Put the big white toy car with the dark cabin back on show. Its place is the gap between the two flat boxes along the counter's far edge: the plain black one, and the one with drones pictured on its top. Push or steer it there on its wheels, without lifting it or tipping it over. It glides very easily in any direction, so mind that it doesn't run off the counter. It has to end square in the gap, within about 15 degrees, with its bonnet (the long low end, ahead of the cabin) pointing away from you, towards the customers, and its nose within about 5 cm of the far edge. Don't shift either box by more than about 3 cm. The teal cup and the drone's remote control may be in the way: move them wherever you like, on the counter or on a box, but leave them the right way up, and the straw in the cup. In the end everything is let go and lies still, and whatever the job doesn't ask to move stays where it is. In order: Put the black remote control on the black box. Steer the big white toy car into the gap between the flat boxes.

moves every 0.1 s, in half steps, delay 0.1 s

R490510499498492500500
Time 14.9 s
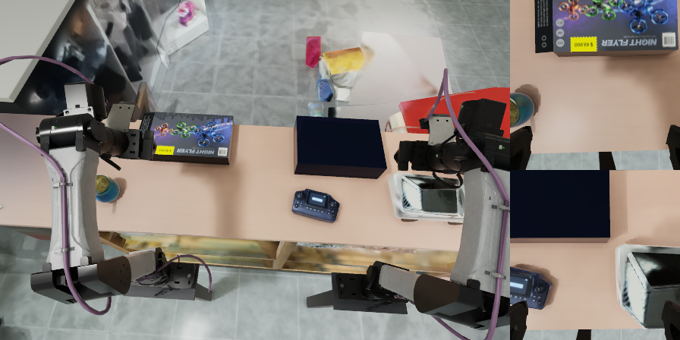C563 R599652338504588548600499493090 L423653347506589545600498491090

R482520500496486498500
R464538497494472497500
R447548497494460497500
R438552498496450496500
R434548498498446496500
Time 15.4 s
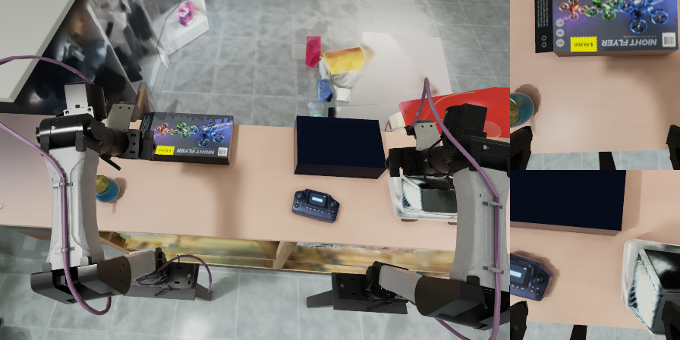C563 R595660337500591542600498505090 L423653347506589545600498491090

R432546500500444496500
R430548500500444498500
R430548498502444498500
R430548498502444500500
R430548498502444500500
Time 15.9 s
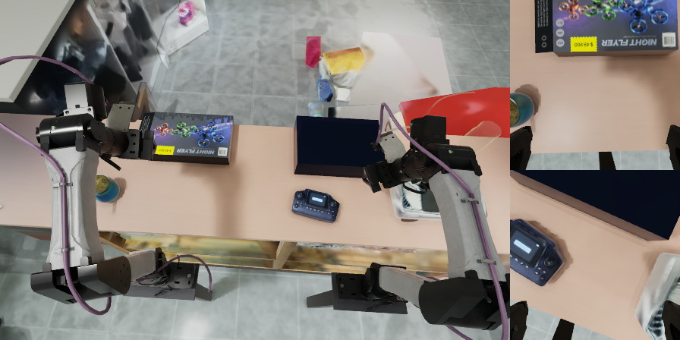C563 R583673336490593534593496537090 L423653347506589545600498491090

R430546500502444502500
R428550500500442502500
R428556500498442502500
R428560498496442502500
R429560496496444504500
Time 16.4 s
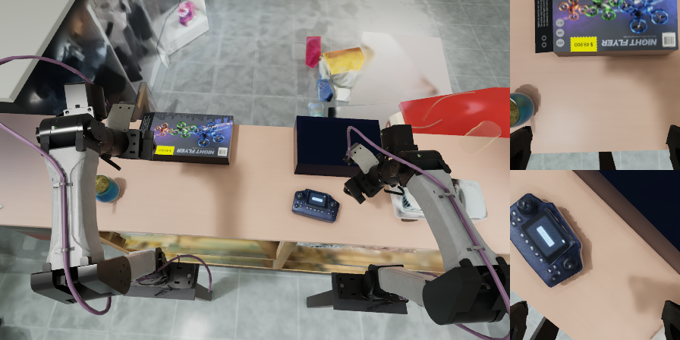C563 R571685336481594527575496566090 L423653347506589545600498491090

R429558496496444504500
R431554496498446504500
R446538497499458506500
R453530496499464506500
R459526496499468506500
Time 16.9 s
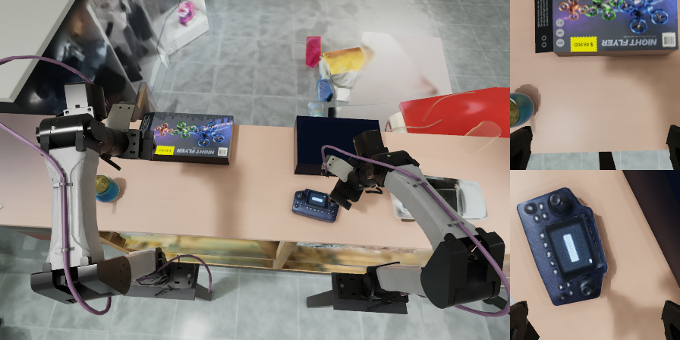C563 R561696336475595518553498585090 L423653347506589545600498491090

R459528490497470506500
R463528487495472507500
R469522487495478507500
R471518487495480507500
R473516486494482505500
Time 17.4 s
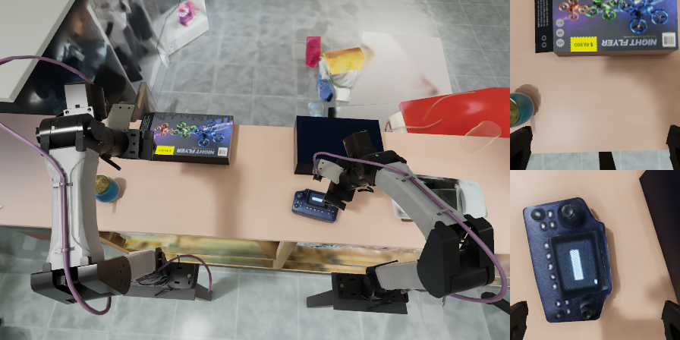C563 R556700337472595515540497591090 L423653347506589545600498491090

R473516484494482505500
R474516484494482505500
R476514484494484505500
R480510484492488505500
R484508483493490507500
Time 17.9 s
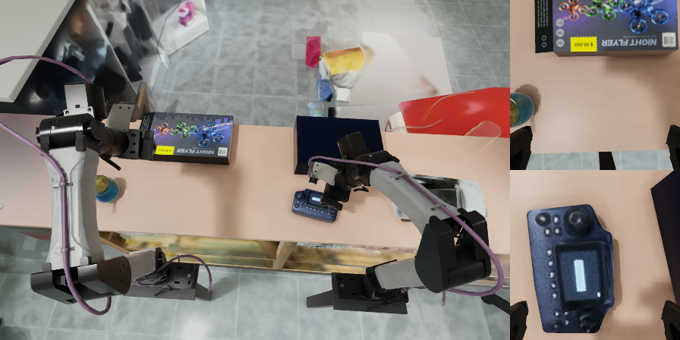C563 R553703337471595513534497594090 L423653347506589545600498491090

R486506483493492507500
R488504483492494505500
R488504483492494505500
R490504483492494505500
R491504485492496505500
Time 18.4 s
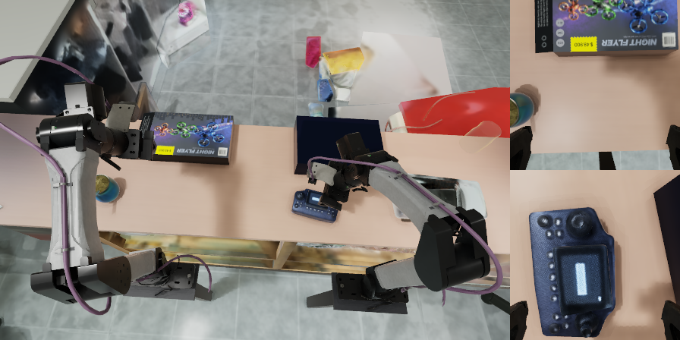C563 R552703337470595513532497595090 L423653347506589545600498491090

R495504484494496503500
R497502488
R499502492
hold
hold
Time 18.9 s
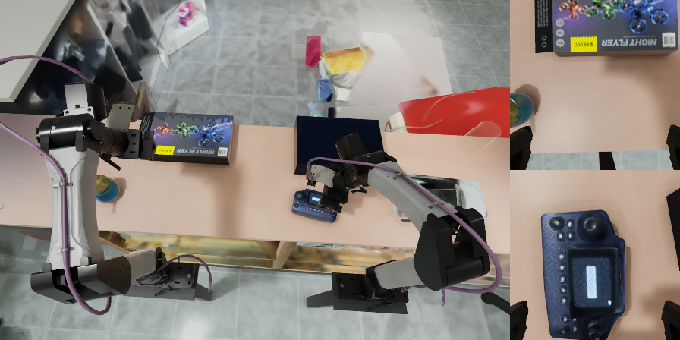C563 R551704335468594509530501595090 L423653347506589545600498491090

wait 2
R497516506504500500495
R495532512508500501495
R495552514508500501491
R497562516508500501494
R498552518506500501492
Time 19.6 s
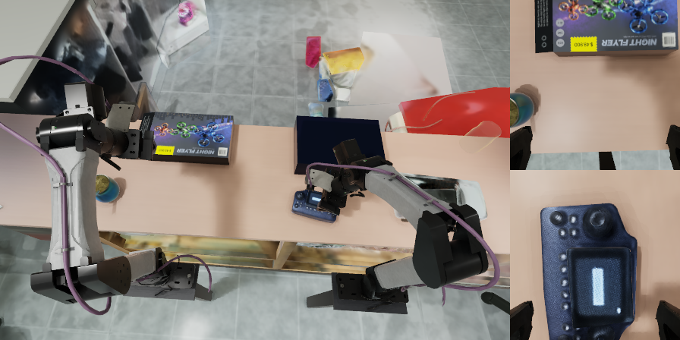C563 R551710333468595508529502596081 L423653347506589545600498491090

R497542516506500501494
R496524518508500501500
R497518516508502501500
R497512514506502501500
R499512512
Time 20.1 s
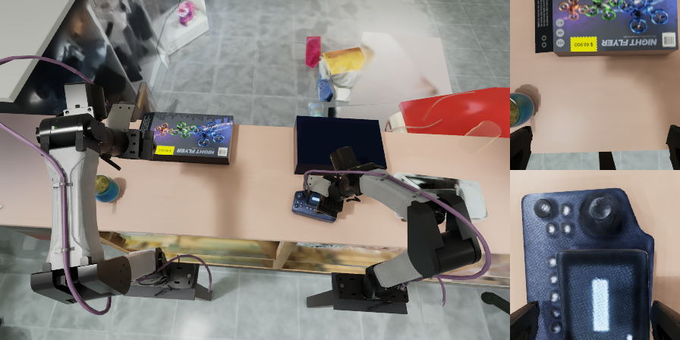C563 R551718333468595507529502596074 L423653347506589545600498491090

R499508510
R499504508
R499502508
R501502506
R501502506502502500495
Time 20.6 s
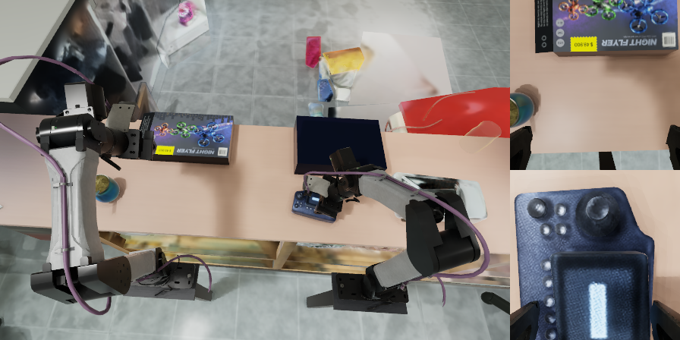C563 R551719334468594508529501596074 L423653347506589545600498491090

R501502506502502500495
R500502504500500500490
R500502504500500500490
R502502504500502498490
R504504502500500498490
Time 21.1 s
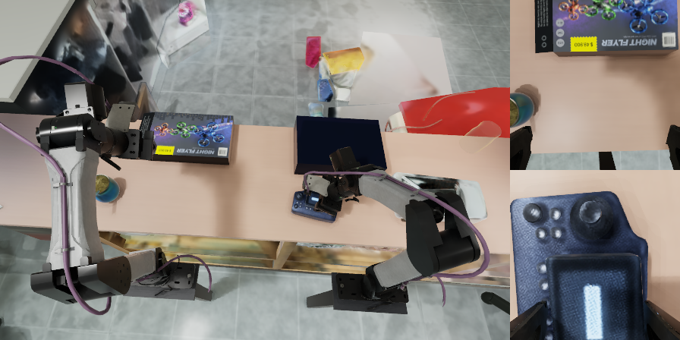C563 R551718334467594509529501596061 L423653347506589545600498491090

R506504499498500496490
R506502497498500496490
R506502497498500496495
R506502497498500496495
R506488497500500498495
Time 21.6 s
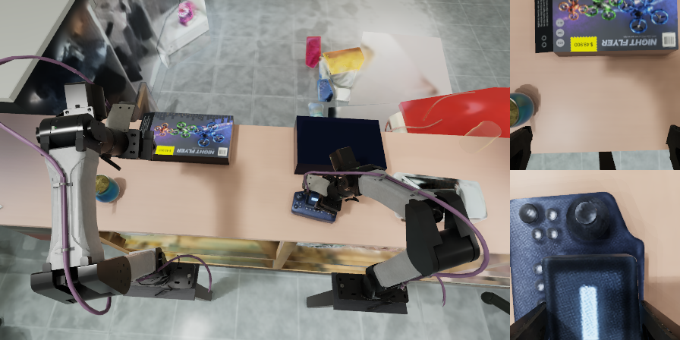C563 R551719335467594510529501596057 L423653347506589545600498491090

R506474497500500498505
R506444497
R502414500
R499388508
R495374512510500503500
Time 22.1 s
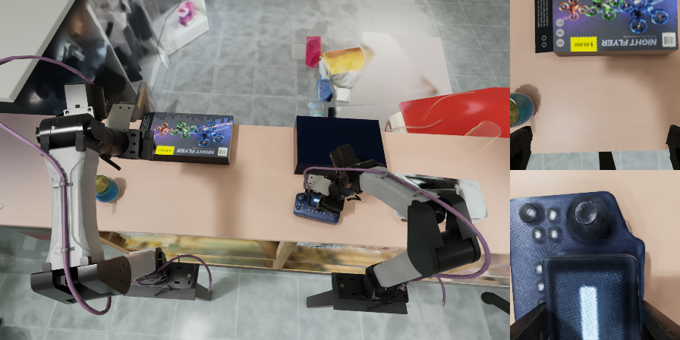C563 R552714333470595505529504596057 L423653347506589545600498491090

R495390507509500505500
R498410498
R497440494
R498456496
R494464505509500505500
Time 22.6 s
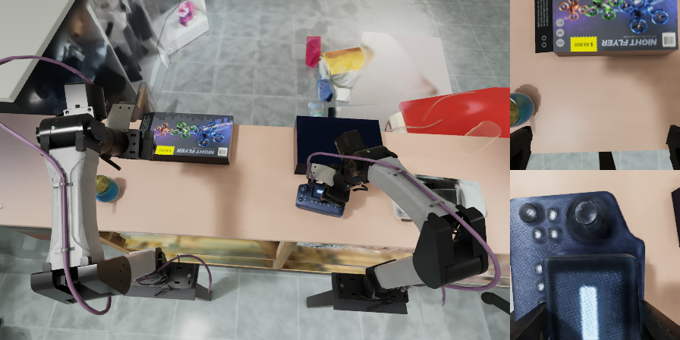C563 R552701334470595505529504596057 L423653347506589545600498491090

R493464511510500505500
R491464515513500507500
R491464515515500507500
R491468513513500507500
R493478511509500505500
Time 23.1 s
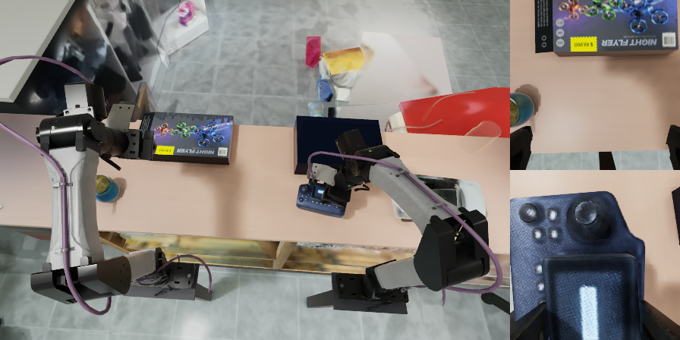C563 R552699333470595506529503596057 L423653347506589545600498491090

R495490509
R496498502
R496502500
hold
hold
hold
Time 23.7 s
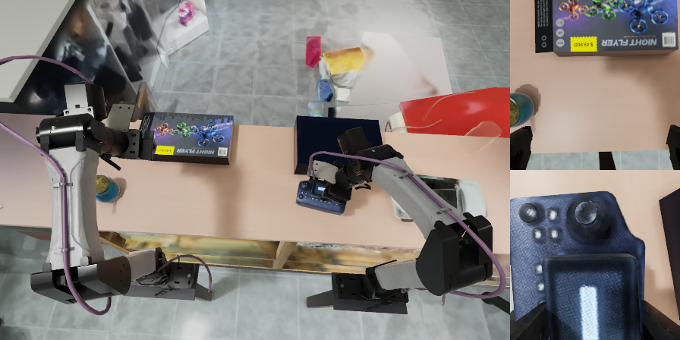C563 R551696335469595509529500596057 L423653347506589545600498491090

hold
hold
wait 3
R505494512500504500500
R510484523500508500500
R519476551500514500500
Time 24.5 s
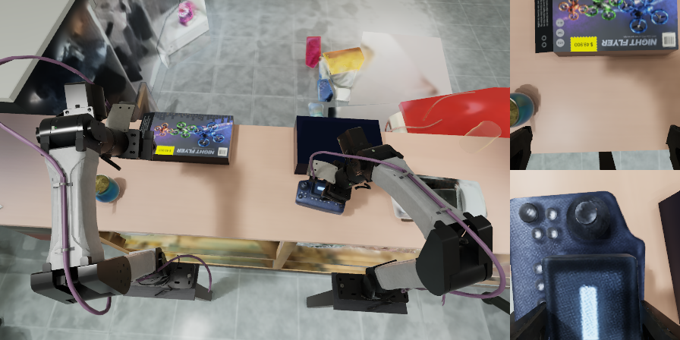C563 R551696335468594510529500596057 L423653347506589545600498491090

R528474568498520500500
R529484558496520498500
R531490553494520499500
R531492555492522499500
R531492555494522499500
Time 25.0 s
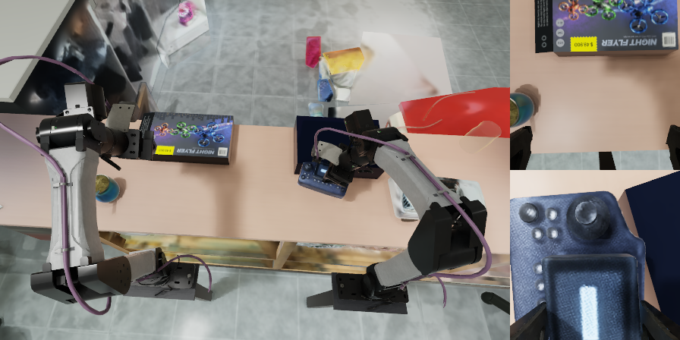C563 R555691348468594514538499592057 L423653347506589545600498491090

R534494563494524499500
R534496563494526499500
R533496559494524497500
R536500563494526497500
R540502565494528497500
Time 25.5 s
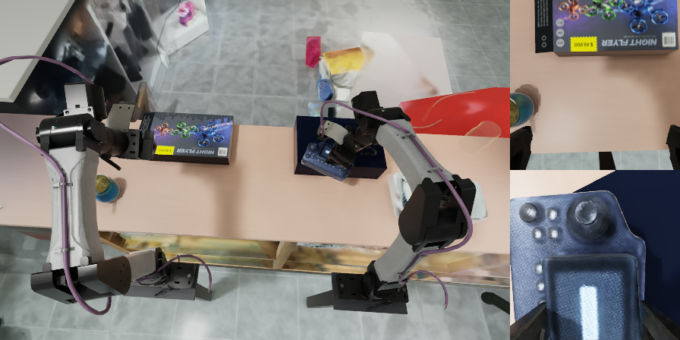C563 R559689363469593518550500587057 L423653347506589545600498491090

R539506559494526497500
R542512563493528495500
R542514565493528495500
R540514561495526494500
R539520553495524494500
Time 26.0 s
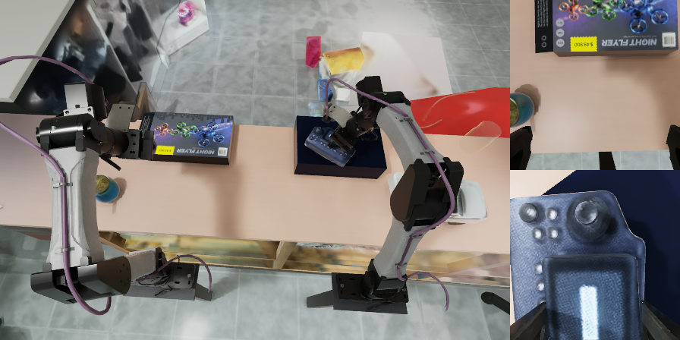C563 R564690378471593522562501579057 L423653347506589545600498491090

R538526541493522493500
R533526537495520492500
R531524531495518492500
R528520526495516494500
R526512518497512494500
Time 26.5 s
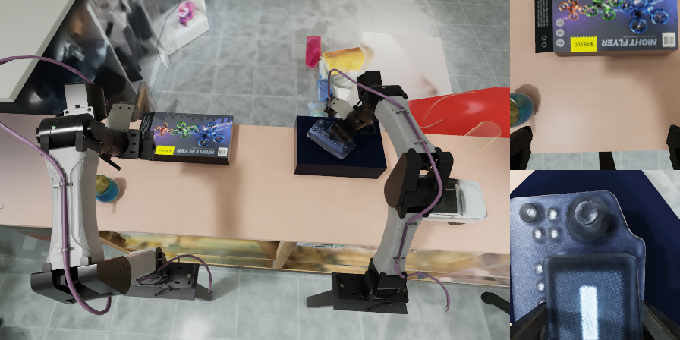C563 R567693386473594523569502573057 L423653347506589545600498491090

R523516512497510494500
R521520506497508494500
R521524508497508494500
R521528508497508492500
R521532510497508492500
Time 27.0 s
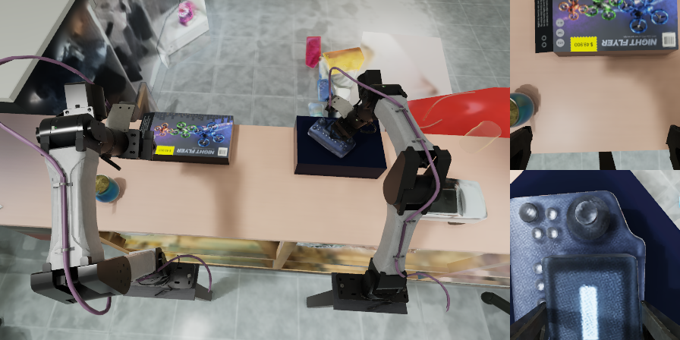C563 R568695388474594523571502571057 L423653347506589545600498491090

R521530508497508492500
R520526504497508494500
R520522502497508494500
R520522500495506494500
R520518500495506494500
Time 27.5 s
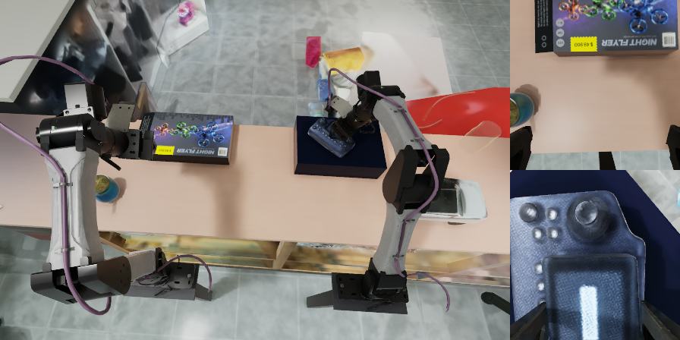C563 R568696389474594524571502570057 L423653347506589545600498491090

R518518498495506494500
R516516499497506494500
R510512499497504494500
R506508497
R506508497
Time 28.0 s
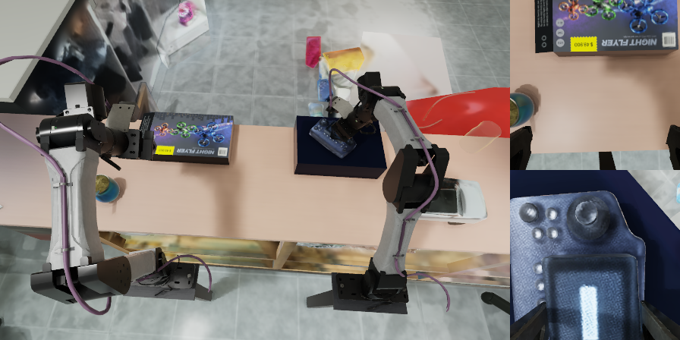C563 R570698389476594523573502568057 L423653347506589545600498491090

R504508498
R504508498
R502508496
R502506496
R502506496
R502506496
R502506496
R502506496
R502506498
R502506498
R502506498
R502504500
R502504500
R504504500500500500518
R504504500500500500518
R500504498498498500511
R493504491
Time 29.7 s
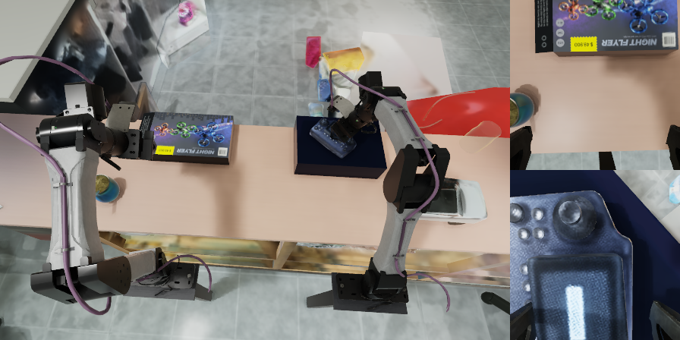C563 R572698391478594526574499567074 L423653347506589545600498491090

R495504490
R495504490
R495504490
R495504490
R497490490
R501476488
R501462486
R503448488
R503422494
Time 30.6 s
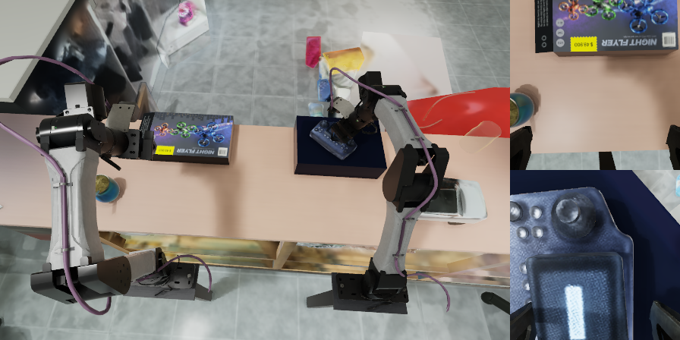C563 R572698388479596520574502567074 L423653347506589545600498491090

R506400501512498501500
R523396490520494494500
R542406474523490488500
R555408459524486482500
R560400456530482477506
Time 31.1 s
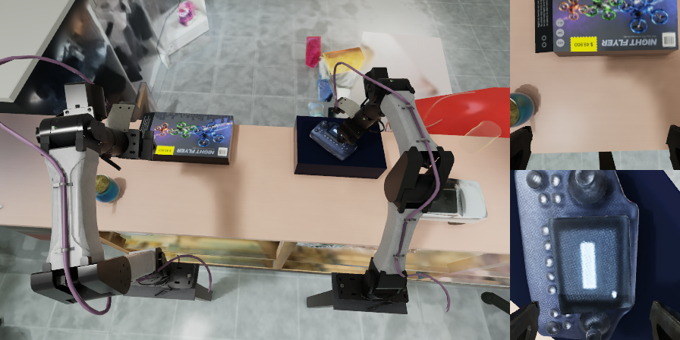C563 R576692381482597514572503570074 L423653347506589545600498491090

R561398460534480475506
R563410460532478475500
R545424484530482481500
R547430484530482479500
R550434477528480477500
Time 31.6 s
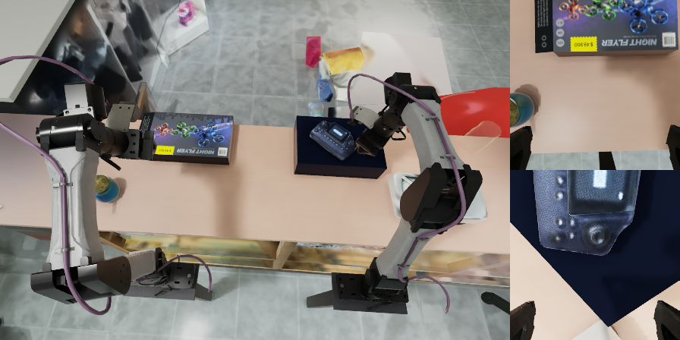C563 R587684369494599516564492577080 L423653347506589545600498491090

R561432464528480473500
R549428486530484479500
R549430486530484477505
R551436481526480476505
R561442466524480472500
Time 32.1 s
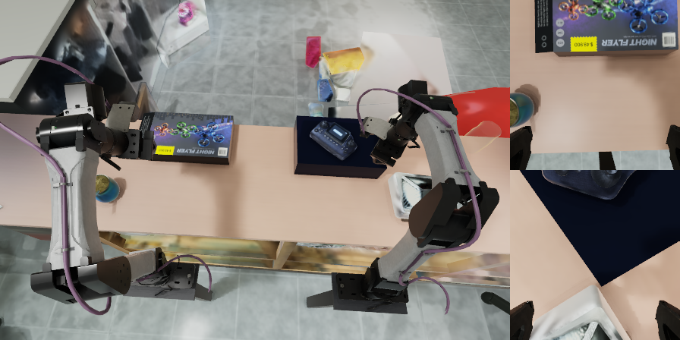C563 R596682359503599516554485583083 L423653347506589545600498491090

R549440484524484478500
R551440481524482476500
R554444477522480474500
R565448462518480472500
R571446460515480469505
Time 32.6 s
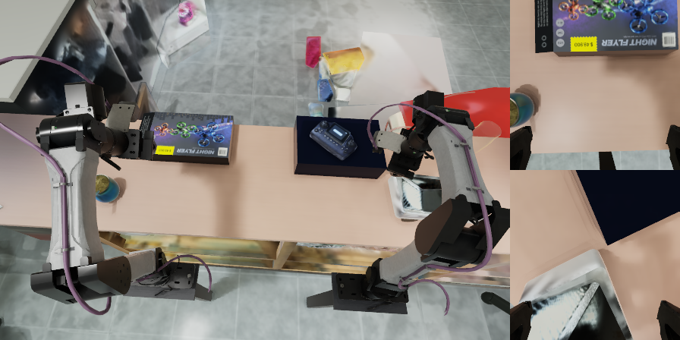C563 R606680349514598514543481588084 L423653347506589545600498491090

R571446460515478469505
R569452460511476467500
R571458458509476467500
R573462459507476467500
R575464459507476465500
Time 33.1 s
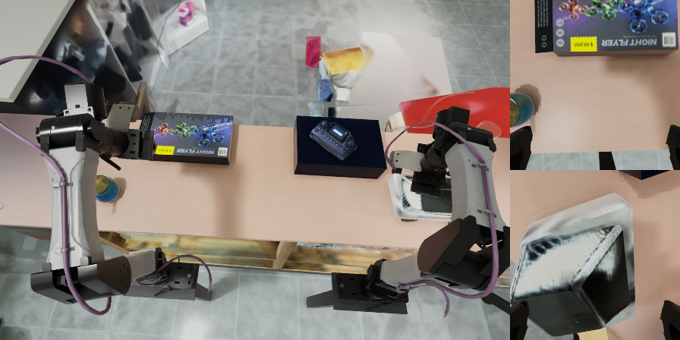C563 R619679335526596510530483594089 L423653347506589545600498491090

R571472464505478467500
R564476472507478469500
R557476483507480471500
R549474492512484475500
R544470500514486475500
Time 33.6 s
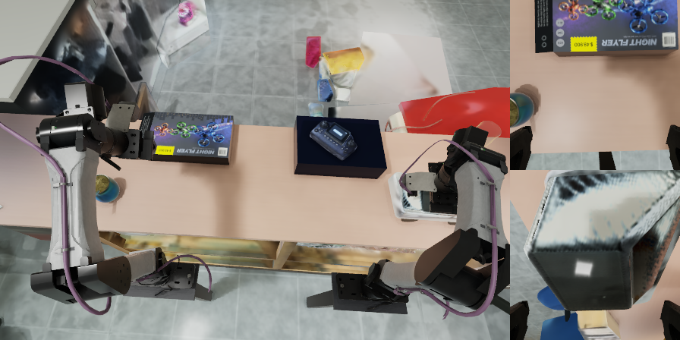C563 R629683323534594503518490598089 L423653347506589545600498491090

R535472507516490478500
R529472513518492480500
R526472516520494482500
R524472516520496482500
R524472518520498482500
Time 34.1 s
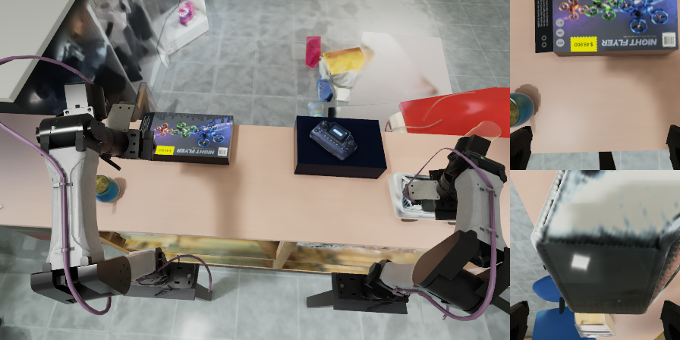C563 R632687320538593502512493599089 L423653347506589545600498491090

R524472518521498484500
R524470518521498484500
R522466520521498484500
R518462522523498484500
R518458522523500484500
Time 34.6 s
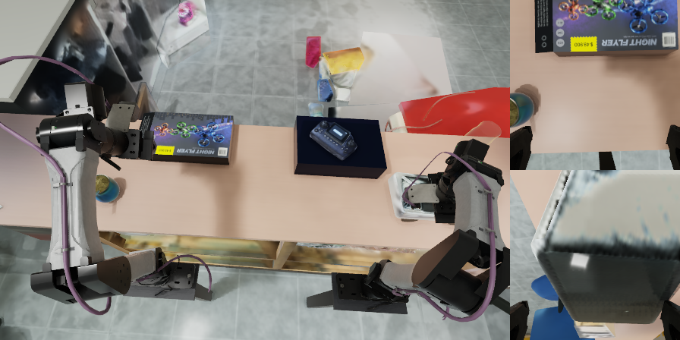C563 R633689319539592501511494599089 L423653347506589545600498491090

R516458521523500486500
R516456521521500486500
R516458521521500486500
R514462519519500488500
R511474515513500491500
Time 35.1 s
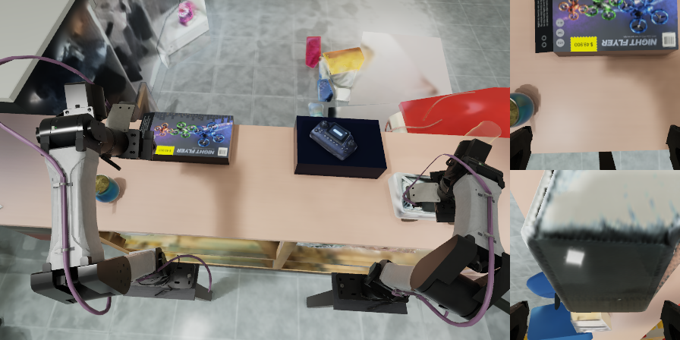C563 R634687321542591506510489599089 L423653347506589545600498491090

R509486511508500495500
R505492508
R502494504
R502496502
R500496502
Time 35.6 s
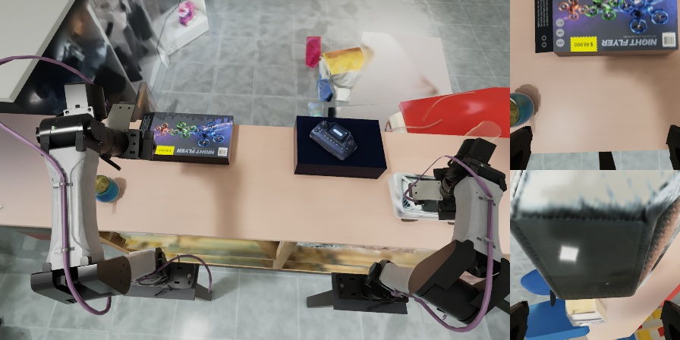C563 R635684322544589510510484598089 L423653347506589545600498491090

hold
hold
hold
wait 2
R500496498492500503500
R502490498486498503500
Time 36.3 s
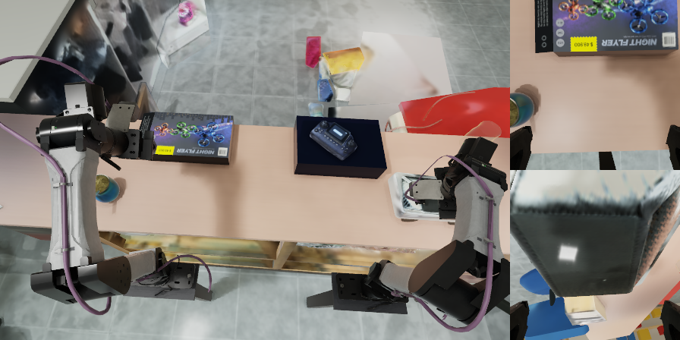C563 R635684322545589511510483598089 L423653347506589545600498491090

R502510498488498503500
R497538492488498503500
R495554488488498503500
R495556490490498503500
R500540498494500501500
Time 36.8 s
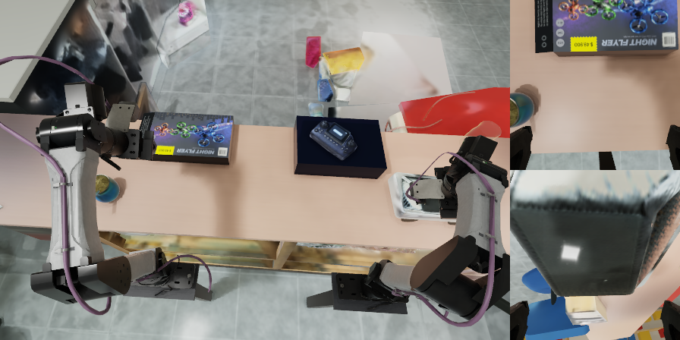C563 R636685322544589507509487599089 L423653347506589545600498491090

R500530502
R501524506
R499524506
R497524506494500503500
R495524509
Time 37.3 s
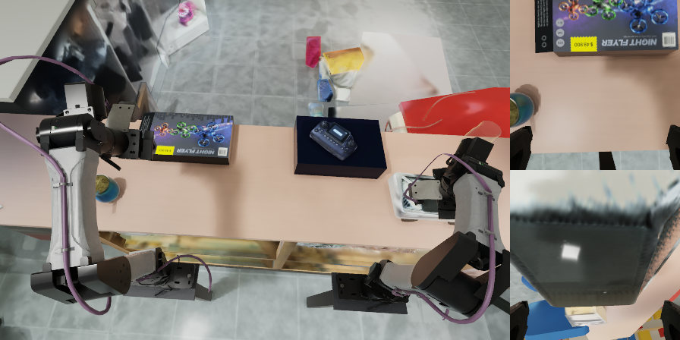C563 R637687323545589507509487599089 L423653347506589545600498491090

R495526509
R497528508
R496526504
R494530501
R494536497
